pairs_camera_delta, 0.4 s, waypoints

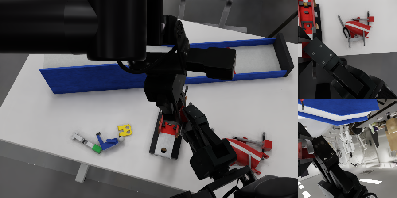R 80 37 611, -43 -81 40, 23 -53 -82, 29. L 57 30 613, 26 65 71, -32 75 -58, 24. Camera 853, 0 -44 -90

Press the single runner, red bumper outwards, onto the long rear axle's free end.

R: position x=+0 y=+0 z=+0 grip=+13 | L: position x=+0 y=+0 z=+0 rotation rx=+0.0 ry=-0.1 rz=+0.2 grip=-24
